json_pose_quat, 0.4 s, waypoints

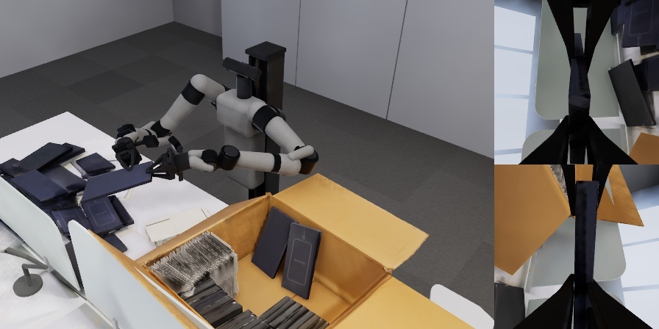R 627 69 313, 47 86 -18, 37 -1 93, 10. L 600 136 326, 71 -64 -29, -38 1 -93, 14. Base. Camera 1353 1273 1263, -60 -57 -56, -69 73 0
{"right": {"position": [0.627, 0.069, 0.313], "rotation": [0.051, 0.312, 0.703, 0.637], "gripper": 0.010}, "left": {"position": [0.600, 0.136, 0.326], "rotation": [0.171, -0.415, 0.689, -0.569], "gripper": 0.014}, "base": [0.000, 0.000, 0.000]}

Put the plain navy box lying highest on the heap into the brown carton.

{"right": {"position": [0.629, 0.068, 0.314], "rotation": [0.052, 0.313, 0.702, 0.637], "gripper": 0.051}, "left": {"gripper": 0.007}, "base": [0.000, 0.000, -0.001]}
